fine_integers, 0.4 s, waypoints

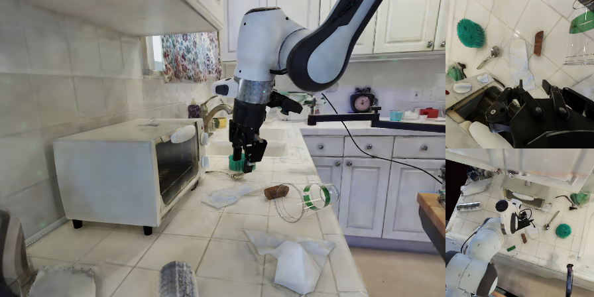R 584 -26 110, 19 -21 -96, -66 69 -28, 56. Camera 420 588 301, 32 -92 -23, -95 -32 -3
58420,-2607,11046,-11233,27989,-4065,5554

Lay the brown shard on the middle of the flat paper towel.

51459,-8714,6778,-11204,29222,-517,5563
